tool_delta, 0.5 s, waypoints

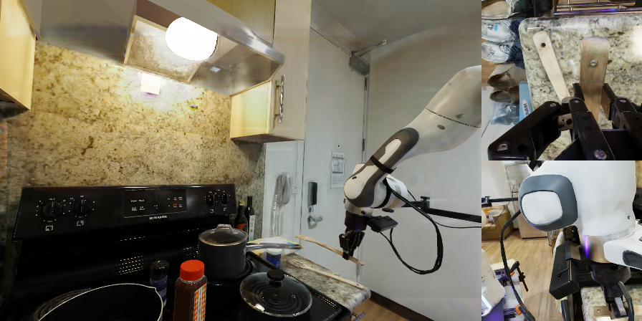R 415 317 763, -9 98 15, -83 1 -55, 23. Camera 447, 0 -2 100, 100 -5 0

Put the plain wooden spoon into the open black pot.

R493556375499500500477
